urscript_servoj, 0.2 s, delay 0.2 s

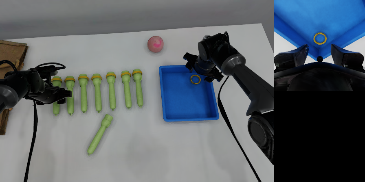R joints 5 140 -110 -11 60 59, 499 -244 72, 14 -14 -98, 70 72 0, 53. L joints -4 129 -86 1 44 -2, 446 279 51, 14 -1 -99, 2 100 -1, 41. Camera 166 18 747, 38 -4 -92, -8 -100 0
servoj([0.0904, 2.4506, -1.9171, -0.1863, 1.0513, 1.0360]) # right
rq_move(119) # right
servoj([-0.0635, 2.2597, -1.5071, 0.0140, 0.7645, -0.0413]) # left
rq_move(149) # left

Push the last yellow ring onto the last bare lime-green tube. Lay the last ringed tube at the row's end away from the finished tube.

servoj([0.0933, 2.4564, -1.8997, -0.1980, 1.0149, 1.0467]) # right
rq_move(122) # right
servoj([-0.1908, 2.1524, -1.3616, 0.0234, 0.7449, -0.0187]) # left
rq_move(147) # left
